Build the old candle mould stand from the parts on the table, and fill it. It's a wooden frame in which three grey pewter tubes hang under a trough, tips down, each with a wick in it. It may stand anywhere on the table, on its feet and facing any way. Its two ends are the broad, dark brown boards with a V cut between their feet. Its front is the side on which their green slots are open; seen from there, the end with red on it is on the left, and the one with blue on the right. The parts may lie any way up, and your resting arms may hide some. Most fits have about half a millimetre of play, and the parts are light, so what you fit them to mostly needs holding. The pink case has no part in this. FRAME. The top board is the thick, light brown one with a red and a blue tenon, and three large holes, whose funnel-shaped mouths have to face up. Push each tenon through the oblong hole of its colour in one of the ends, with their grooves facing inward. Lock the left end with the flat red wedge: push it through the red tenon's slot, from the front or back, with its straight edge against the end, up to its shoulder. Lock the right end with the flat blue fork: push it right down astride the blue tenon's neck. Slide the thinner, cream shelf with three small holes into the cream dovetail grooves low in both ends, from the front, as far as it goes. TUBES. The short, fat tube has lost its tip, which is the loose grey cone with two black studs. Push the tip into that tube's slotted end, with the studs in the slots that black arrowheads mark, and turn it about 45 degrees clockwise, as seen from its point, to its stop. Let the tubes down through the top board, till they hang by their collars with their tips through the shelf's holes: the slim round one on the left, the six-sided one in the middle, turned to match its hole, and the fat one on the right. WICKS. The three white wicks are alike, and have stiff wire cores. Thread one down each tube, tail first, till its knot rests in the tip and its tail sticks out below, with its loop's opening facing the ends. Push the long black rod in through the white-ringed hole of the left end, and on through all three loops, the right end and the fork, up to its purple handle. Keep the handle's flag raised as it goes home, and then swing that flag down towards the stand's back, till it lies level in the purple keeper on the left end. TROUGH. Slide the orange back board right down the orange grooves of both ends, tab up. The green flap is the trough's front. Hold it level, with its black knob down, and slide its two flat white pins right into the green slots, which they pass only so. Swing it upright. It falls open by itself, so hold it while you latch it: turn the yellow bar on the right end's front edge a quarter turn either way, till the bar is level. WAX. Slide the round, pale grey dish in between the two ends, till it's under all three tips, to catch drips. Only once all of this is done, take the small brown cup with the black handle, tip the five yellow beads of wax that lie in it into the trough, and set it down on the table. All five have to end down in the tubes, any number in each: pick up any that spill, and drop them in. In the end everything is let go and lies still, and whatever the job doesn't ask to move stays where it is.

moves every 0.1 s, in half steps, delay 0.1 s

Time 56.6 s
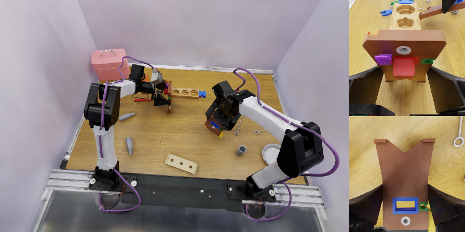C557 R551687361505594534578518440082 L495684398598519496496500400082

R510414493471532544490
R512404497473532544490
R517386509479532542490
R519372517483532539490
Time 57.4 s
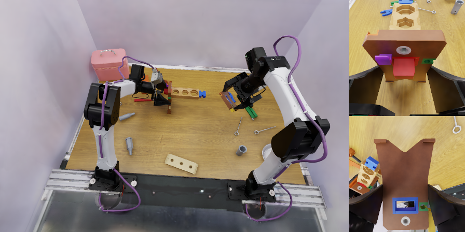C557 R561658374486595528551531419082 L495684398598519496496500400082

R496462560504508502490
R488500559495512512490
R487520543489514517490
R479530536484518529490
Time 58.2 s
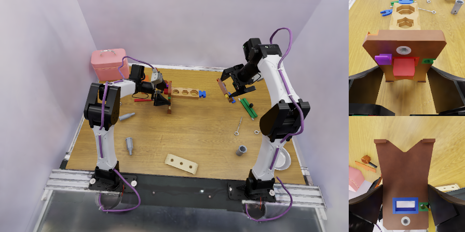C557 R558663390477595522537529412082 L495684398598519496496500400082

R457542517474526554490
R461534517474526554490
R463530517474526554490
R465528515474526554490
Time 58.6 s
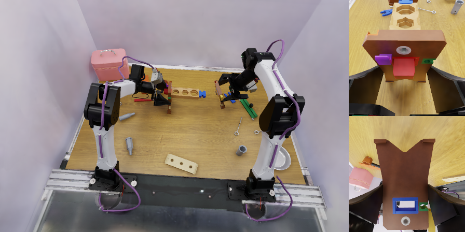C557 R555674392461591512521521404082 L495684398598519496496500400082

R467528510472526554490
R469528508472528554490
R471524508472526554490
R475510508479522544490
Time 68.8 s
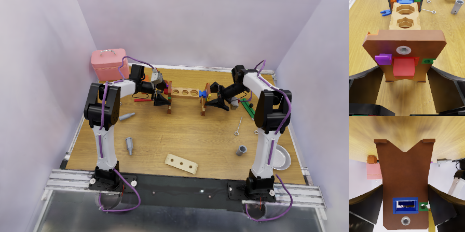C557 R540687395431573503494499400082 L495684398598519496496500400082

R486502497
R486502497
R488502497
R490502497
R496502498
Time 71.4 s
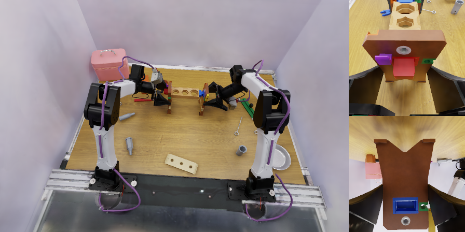C557 R538687395431572503495499400082 L495684398598519496496500400082

R464500505
R468500506
R471498508
R471498508
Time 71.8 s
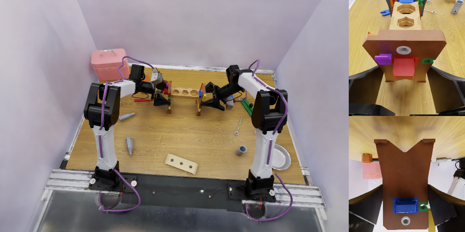C557 R534687395431572501497499400082 L495684398598519496496500400082

R469496510
R467496512502496504490
R469496512502496504490
R469498510502494504490
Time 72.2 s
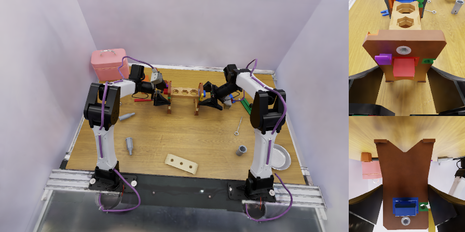C557 R531687396430572502497499400082 L494684398598519496496500400082

R470496502502494504490 L504500498
R474494502502494504490 L504500498
R484494497500498502490 L504500498
R490496497 L504500498
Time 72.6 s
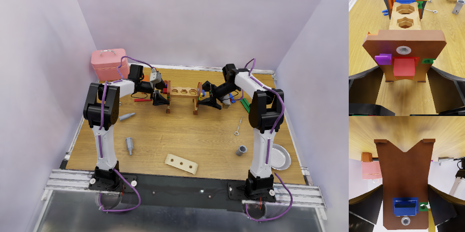C557 R530687397430572502497499400082 L493684399598519497497500400082

R496496496500500500490 L504500498
R502498496 L504500498
R508498493500504498490 L504500498
R511500491 L504500498
R509500491 L504500498
R508494493
R506494494
R506492494
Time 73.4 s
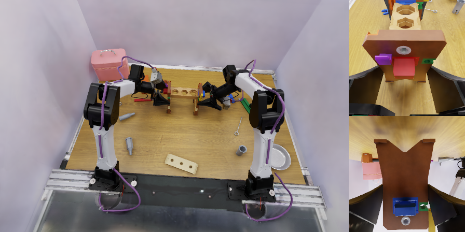C557 R531688396430571502496499400082 L494684398598520497497500400082

R504492494
R504492494
R504492494
R504494496
R504496498
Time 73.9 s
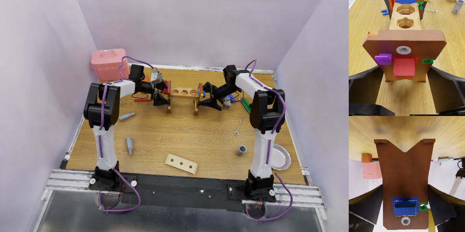C557 R531688396430571502496499400082 L494684398598520497497500400082

R502496500
hold
hold
hold
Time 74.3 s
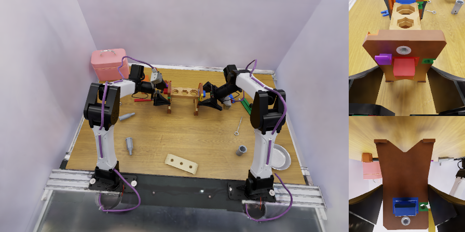C557 R531687395430572502496499400082 L494683398598519496496500400082

hold
R500508502502500496490 L498512502
R500514500502500494490 L500522500
R500516500501500492490 L500524500
R500520498499502492490 L500530500
R500520500499502492490 L502530500
R500522498500502494490 L502532498496500500490
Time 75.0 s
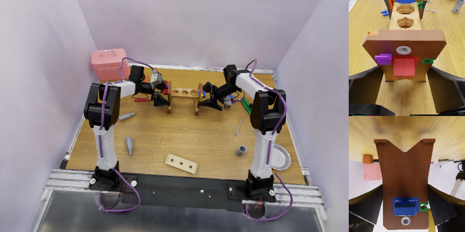C557 R532688395432574503495500400082 L494685398598519496496502400082

R500520500500502494490 L504530498
R498522500 L504532498
R498522500 L502530498
R496518500 L502526496
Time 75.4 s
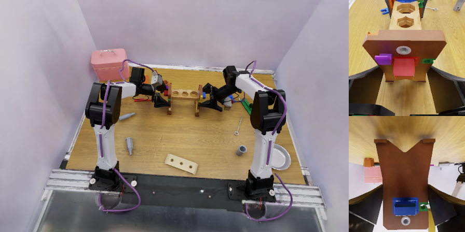C557 R532690395434575504494500400082 L495687398598518496496502400082

R496514500 L502522496
R494510500 L500516496
R494510500 L500516496
R496510500 L500516496
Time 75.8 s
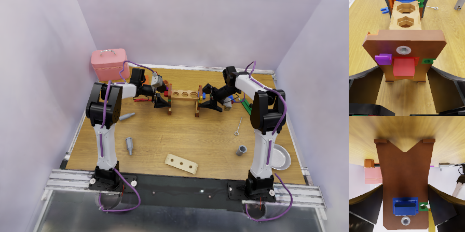C557 R532691395434575504494500400082 L495689398598518497496502400082

R496508500 L500516496
R496506498 L500514496
R496504500 L500510496
R496504500 L500506496
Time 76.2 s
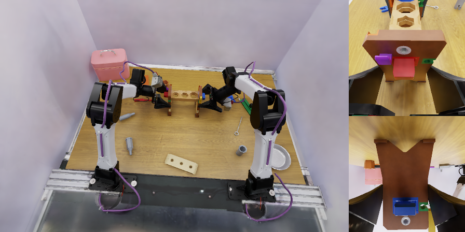C557 R532692395435576504494500400082 L495690398598519496496501400082

R496502500 L500504498
L500504498
L500504498
L500504498
L500502498
L500504498
L500504498
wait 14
R498500500500498500514 L500502498500500500514
R498500500500498500506 L500502498500500500506
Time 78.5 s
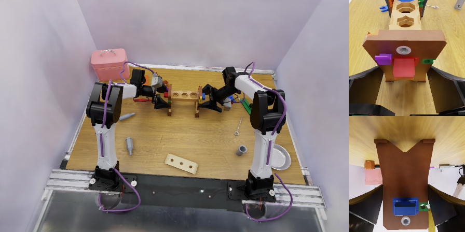C557 R532692395435576504494500400082 L495690398598519496496501400082

R498500500500498500505 L500502498500500500506
R506502502
R520502503 L502494502
R522502502 L502494502
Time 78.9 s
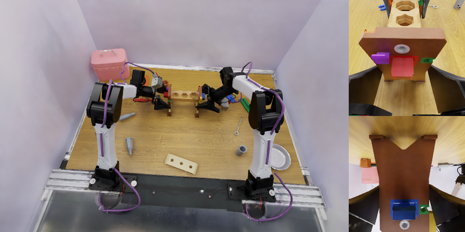C557 R529692395433575503496501400086 L495691398598519496496500400087

R516502501 L500494502
R516502503 L500494502
R514502503 L500494502
R510502499 L500494502
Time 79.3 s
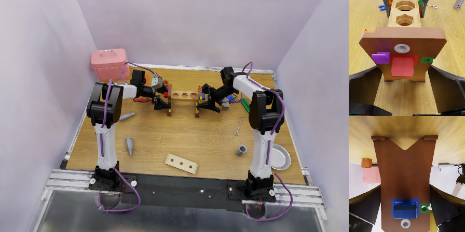C557 R530692395433575504496501400086 L495691398598519496496500400087

R504504498 L500494502
R502504496 L500496502
L500496502
L500496502
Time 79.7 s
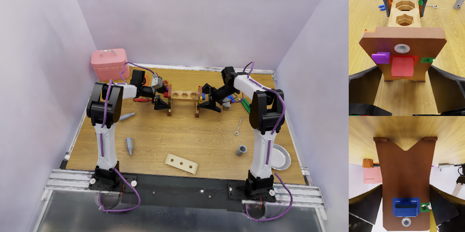C557 R531692396434575504495501400086 L495691398598519496496500400087

L500496502
L500496502
L500496502
L500496502
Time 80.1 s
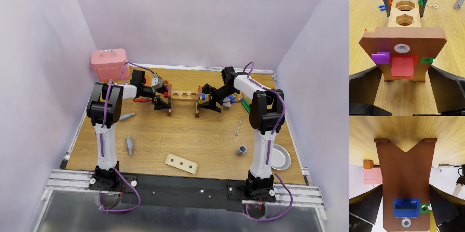C557 R531692396435576504495501400086 L495691398598519496496500400087

L500496502
L500496502
L500496502
L500496502
L500496502
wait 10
R508490501 L494496502
R516482503 L488496503
R520476501 L484496503
R526466504 L482496503
R531456506 L480494501
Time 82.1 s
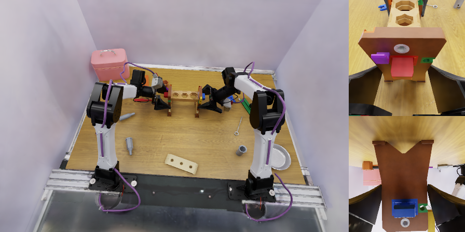C557 R533693395435576502495499400086 L495691397598519496496500400087

R531446506 L476492502
R534438505506500502500 L470492504
R538430501506500502500 L466492504
R540430501510496499500 L456488505
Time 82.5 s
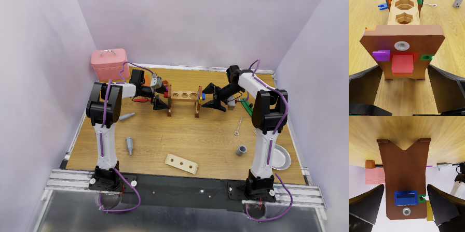C557 R537689395435576502495498400086 L493691397598519495495500400087

R540432501514492499500 L448486504500498498500
R534448499522484496500 L438468501498490504500
R530466498525478492500 L433452493495480510500
R524476498525478490500 L441442490495478512500
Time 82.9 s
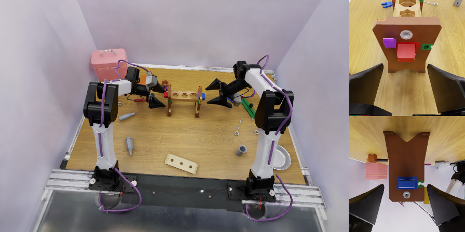C557 R543683395436576504498503400086 L486688399598520498498500400087

R526480502533472488500 L443430490497470514500
R529486506539468485500 L443438490491460517500
R527486506533474488500 L453474493485464515500
R529490508535472485460 L450474504487458513500
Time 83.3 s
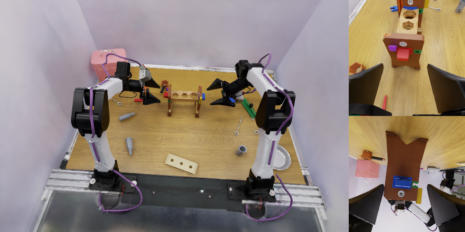C557 R545683394438579504511514402086 L480675395597524509509502400087

R529492512539468485460 L449472510489454513500
R533494514543462481467 L438474507487446513500
R537496517547460481494 L434464509491440513500
R540500519547458479500 L433468511495438514500
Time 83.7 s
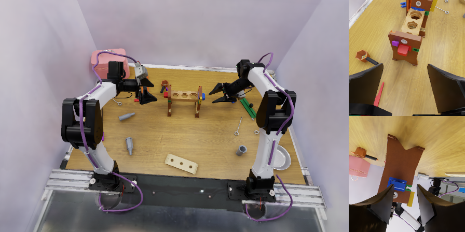C557 R549684394442581506527526407044 L475668393592529525527499404087

R542504519546456477500 L431482511491438515500
R542506521546456477500 L427494513491438515500
R544506523546454477500 L421500514489436513500
R546508525544454475500 L437510515491450511500
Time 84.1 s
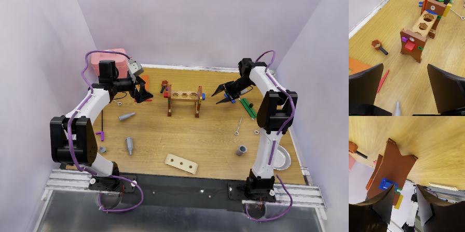C557 R553686393448585508547537420043 L468661391582534546549501413087

R548508531546454475500 L451514518493464509500
R549508533546454473500 L467520520492476507500
R549512533544454473500 L473528518492484505500
R551512534542452473500 L475526516494486504500
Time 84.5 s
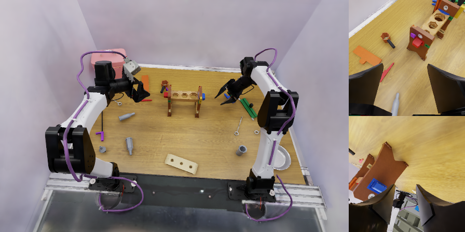C557 R558687394453587511564543436043 L464659391575536556560501420087

R553510538542452473500 L479526514494488504500
R555508540542452471500 L481524513494490504500
R557514540540452471500 L487516511496494502500
R557516540538452469500 L493512509
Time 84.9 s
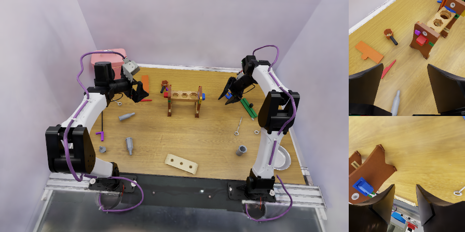C557 R564689395460590515582543462043 L461661392571538559564501423087

R559514544538452469500 L498506504
R560512546536452467500
R562510548536452467500 L504496500
R562510550534452467500 L504496500
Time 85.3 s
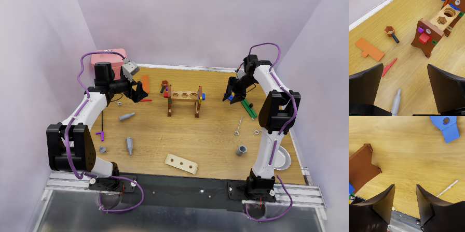C557 R570691397466592519592536487043 L460663393570540559565500424087

R562512548532450468500 L504496500
R564512549530450466500 L504496500
R564512551530450466500 L504496500
R562514554527450464500 L502496500
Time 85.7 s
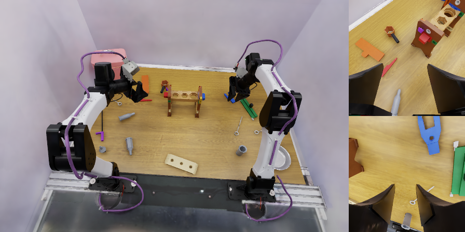C557 R577691400473594523596525512043 L460662393570540559565500424087

R562516554525452464500 L502498500
R550512548522464472500
R538520547518474479500
R525526544515484485500
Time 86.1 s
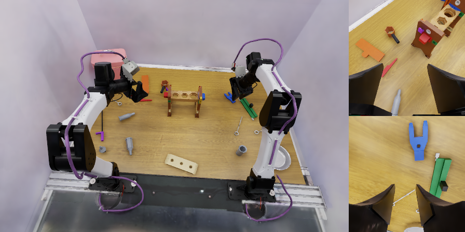C557 R583692403480595525593511534043 L460662393570539560565500424087

R519532543513488489500
R517536539509492491500
R512540533507492491500
R512542529505494492500
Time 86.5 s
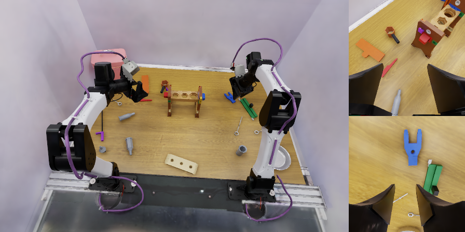C557 R585693406482594529591505540043 L460662393570539560565500424087

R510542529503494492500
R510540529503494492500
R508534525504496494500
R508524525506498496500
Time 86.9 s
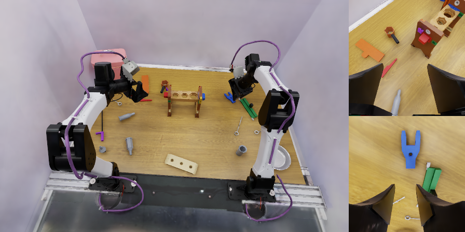C557 R585697407483595528591504542043 L461662393570539559565500424087

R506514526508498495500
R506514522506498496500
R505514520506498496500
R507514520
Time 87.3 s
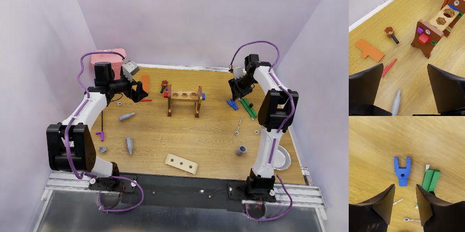C557 R586697408484594529590503543043 L461662393570539559564500423087

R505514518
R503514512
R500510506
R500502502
